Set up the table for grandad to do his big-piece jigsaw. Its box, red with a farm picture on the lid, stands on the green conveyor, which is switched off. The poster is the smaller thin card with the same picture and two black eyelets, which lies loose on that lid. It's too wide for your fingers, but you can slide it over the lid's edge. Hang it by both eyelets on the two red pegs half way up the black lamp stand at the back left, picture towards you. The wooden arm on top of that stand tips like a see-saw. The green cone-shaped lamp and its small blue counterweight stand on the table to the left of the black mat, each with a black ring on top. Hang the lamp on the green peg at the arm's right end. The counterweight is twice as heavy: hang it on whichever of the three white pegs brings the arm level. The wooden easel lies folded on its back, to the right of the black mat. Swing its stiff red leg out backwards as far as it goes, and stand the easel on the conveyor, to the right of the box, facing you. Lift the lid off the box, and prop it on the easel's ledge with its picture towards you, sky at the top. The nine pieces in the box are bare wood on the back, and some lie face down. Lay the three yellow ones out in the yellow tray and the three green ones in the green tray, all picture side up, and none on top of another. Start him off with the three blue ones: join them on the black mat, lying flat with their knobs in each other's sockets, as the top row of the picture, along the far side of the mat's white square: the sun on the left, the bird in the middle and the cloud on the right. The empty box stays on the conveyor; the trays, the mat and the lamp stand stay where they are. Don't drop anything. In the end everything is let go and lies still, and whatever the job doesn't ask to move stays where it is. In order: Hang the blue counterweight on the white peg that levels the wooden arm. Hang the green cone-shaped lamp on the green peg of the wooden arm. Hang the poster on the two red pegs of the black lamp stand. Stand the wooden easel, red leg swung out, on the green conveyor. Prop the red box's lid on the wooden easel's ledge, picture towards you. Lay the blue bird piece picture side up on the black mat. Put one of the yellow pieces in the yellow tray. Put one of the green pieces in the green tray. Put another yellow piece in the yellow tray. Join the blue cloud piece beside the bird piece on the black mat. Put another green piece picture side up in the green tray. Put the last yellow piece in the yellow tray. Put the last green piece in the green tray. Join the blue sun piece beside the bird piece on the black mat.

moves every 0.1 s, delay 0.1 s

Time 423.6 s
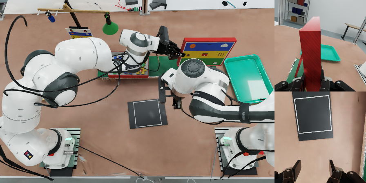C571 R541704309499600498501502600061e642589265 L560699374594533492501474403029e424623307

L506515508
L506515508
L506516507
L507516507
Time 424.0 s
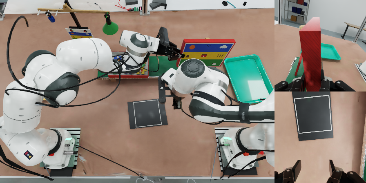C571 R541704309500600498501502600061e642589265 L560701374594533492501475403029e425624307

L507515507
L507513507
L507510508
L507508509
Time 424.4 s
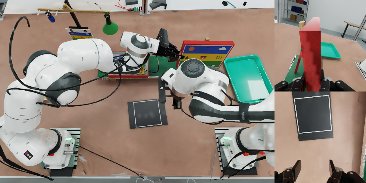C571 R541704309499600498501502600061e642589265 L560704374594534491500475403029e425625307

L507506509
L507506509
L506506508
L505505507
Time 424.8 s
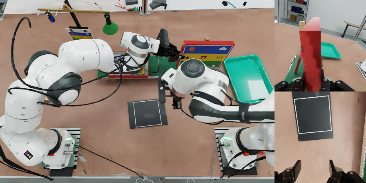C571 R540704309499600498501502600061e642589265 L561705374594533491500475403029e426626308

L502503506
L500501504500499499521
L499499502500500500521
L499497499500500500521
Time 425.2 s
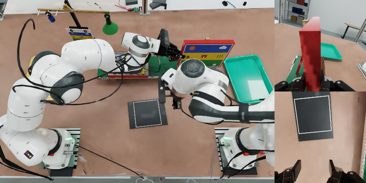C571 R540704309499600498501502600061e642589265 L562706376594532492501474404035e426628310

L499497498500500500515
L498500497
L497501497
L497501498
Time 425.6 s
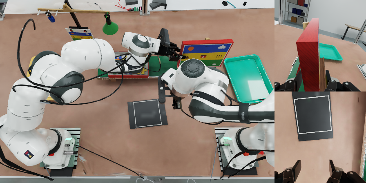C571 R540704309499600498501502600061e642589265 L563705376595531492501474404050e426629310

L497501498
L497501498
L497501498
L497501498
L497500498
L497499499
L498498499
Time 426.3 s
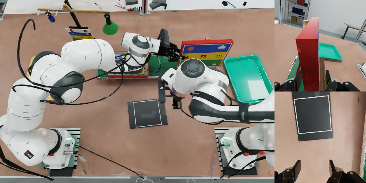C571 R540704309499600498501502600061e642589265 L562706376594532492501474404050e426628310

L498498500
hold
hold
hold
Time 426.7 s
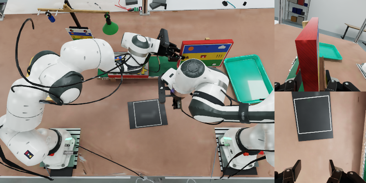C571 R540704309499600498501502600061e642589265 L562706376594532492501474404050e426627309

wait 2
L487495502
L473489503
L460483503
L465483500
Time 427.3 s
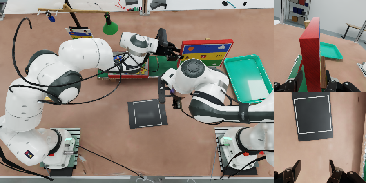C571 R540704309499600498501502600061e642589265 L557705378594533494502474403050e423624309

L460470496499502500512
L456459494499502499512
L452448493499502500512
L447440493
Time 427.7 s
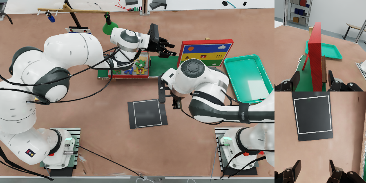C571 R540704309499600498501502600061e642589265 L547697379595532494503475403062e417617307

L460456491
L475475489498503501500
L489494487498504502500
L498505489497504502500
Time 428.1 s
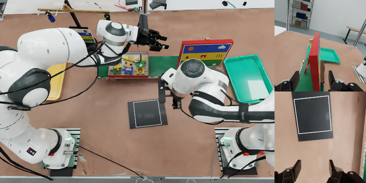C571 R540704309499600498501502600061e642589265 L535682380595530496504476403062e408606300

L502506493497504502500
L503504495498504502500
L503502498498503501500
L503501501
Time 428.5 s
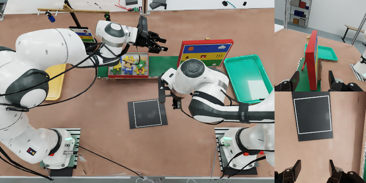C571 R540704309499600498501502600061e642589265 L535684377594532493501474403062e408606300

L503500503
L503500504
L503500504
L503501503
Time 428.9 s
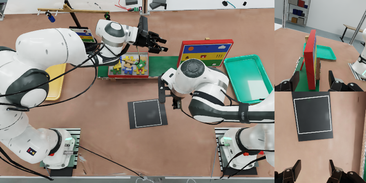C571 R540704309499600498501502600061e642589265 L535684377594532492501474404062e408606300

L502501502
hold
hold
hold
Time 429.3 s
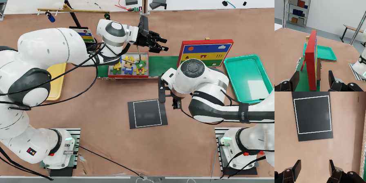C571 R540704309499600498501502600061e642589265 L536684378594532492501473404062e408607301

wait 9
L499500499e499499498
L498501497499500502500e499498498
L497502495498500503500e499498498
L496504493495500504500e499497497
L495506491493500506500e499497496
L494508488492500507500e499496495
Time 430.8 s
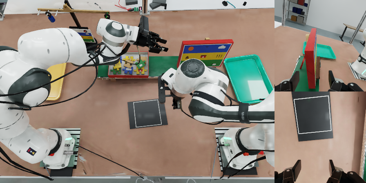C571 R540704309499600498501502600061e642589265 L535685377594534491501471404062e409607301

L492509485490500509500e499495494
L490511483489500510500e498494492
L487512481487499512500e498493491
L484514480487499514500e497492490
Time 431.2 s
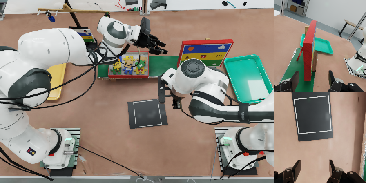C571 R540704309499600498501502600061e642589265 L534689374590541486503462408062e409607300

L481515480486498516500e497491488
L479515479486497517500e496491488
L477516479485495518500e496490487
L476516479485494519500e495490487
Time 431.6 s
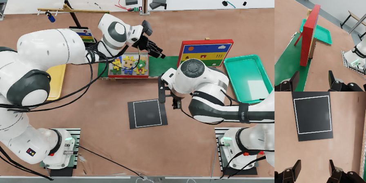C571 R540704309499600498501502600061e642589265 L530694369583552480512450414062e409606299

L474517480486493520500e495490486
L472517481486491521500e495490486
L470517483487490522500e495490486
L468516484488489522500e495490486
